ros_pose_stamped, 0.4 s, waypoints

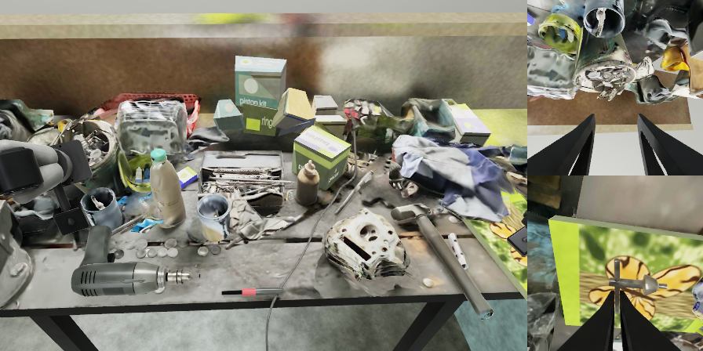R 396 -565 74, 5 -10 -99, 93 37 1, 5. L 469 379 257, 67 30 -68, -41 91 0, 39. Camera -28 38 743, 70 -3 -72, -3 -100 1
right_pose: {position: {x: 0.3959, y: -0.5649, z: 0.0744}, orientation: {x: 0.559, y: 0.827, z: -0.027, w: 0.048}}
right_gripper: {position: 0.0048}
left_pose: {position: {x: 0.4688, y: 0.3790, z: 0.2567}, orientation: {x: -0.191, y: 0.897, z: 0.082, w: 0.389}}
left_gripper: {position: 0.0395}

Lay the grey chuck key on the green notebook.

right_pose: {position: {x: 0.3924, y: -0.5883, z: 0.0549}, orientation: {x: 0.571, y: 0.819, z: -0.029, w: 0.041}}
right_gripper: {position: 0.0000}
left_pose: {position: {x: 0.4688, y: 0.3790, z: 0.2565}, orientation: {x: -0.191, y: 0.898, z: 0.082, w: 0.389}}
left_gripper: {position: 0.0408}
